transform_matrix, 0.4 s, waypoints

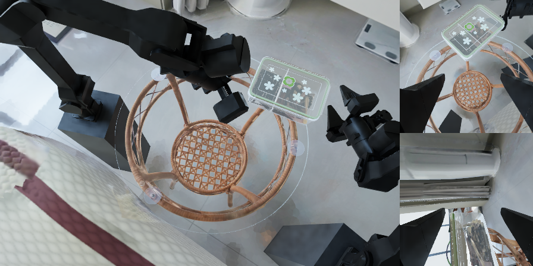R 377 -195 34, 71 68 -20, -15 -13 -98, 86. L 187 58 170, 45 -33 -83, -60 -80 -1, 86. Camera -114 -41 721, 29 17 -94, 51 -86 0
right matrix: 0.691 -0.146 0.708 0.377 -0.723 -0.132 0.679 -0.195 -0.006 -0.980 -0.197 0.034; gripper: 0.086
left matrix: 0.661 -0.599 0.451 0.187 -0.502 -0.800 -0.327 0.058 0.557 -0.010 -0.830 0.170; gripper: 0.086

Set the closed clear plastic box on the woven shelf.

right matrix: 0.773 -0.105 0.626 0.356 -0.634 -0.123 0.763 -0.140 -0.003 -0.987 -0.162 0.032
left matrix: 0.662 -0.599 0.451 0.187 -0.503 -0.800 -0.326 0.058 0.556 -0.011 -0.831 0.170
